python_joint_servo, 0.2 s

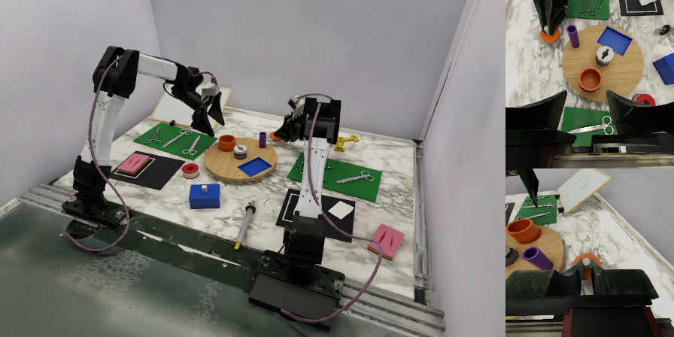R joints 9 147 99 32 -62 -15, 565 -68 55, 31 94 -13, 95 -31 0, 17. L joints -7 125 99 -49 58 74, 440 128 101, 3 -86 -51, -100 -3 0, 87. Camera -473 -370 673, 75 29 -59, 37 -93 0
right.servo_j([0.159, 2.562, 1.721, 0.563, -1.081, -0.254])
right.gripper.move(0.017)
left.servo_j([-0.121, 2.182, 1.728, -0.863, 1.020, 1.291])
left.gripper.move(0.087)

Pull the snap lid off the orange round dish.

right.servo_j([0.151, 2.606, 1.713, 0.592, -1.059, -0.277])
right.gripper.move(0.002)
left.gripper.move(0.088)
